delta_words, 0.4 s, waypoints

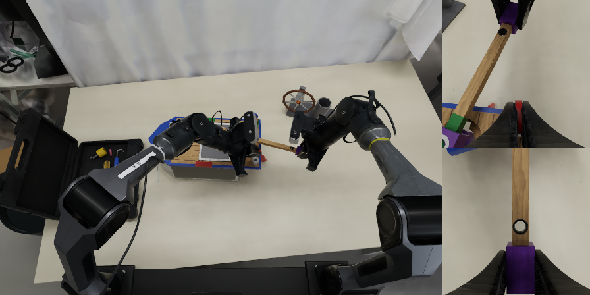R 224 707 339, -25 97 5, 31 3 95, 20. L 86 681 324, 71 71 6, 9 0 -100, 5. Camera 866, -1 90 45, 100 1 0

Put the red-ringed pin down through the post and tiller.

R left 13 up 1 away 4 tipaway 0 close 3 L left 104 up 26 away 29 ccw 5 tipright 3 close 3
